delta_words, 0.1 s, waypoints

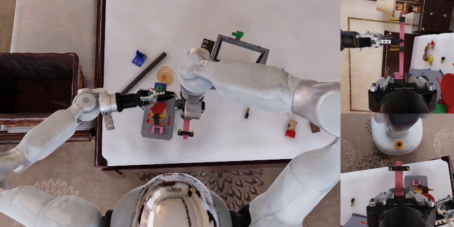R 69 957 293, -2 100 -9, -99 -1 11, 20. L 16 964 378, 99 4 16, -2 99 -12, 26. Camera 1278, 1 95 31, 100 -1 0

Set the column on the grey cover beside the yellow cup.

R up 1 away 1 tipaway 0 close 20 L right 4 down 2 tipaway 1 cw 1 open 1
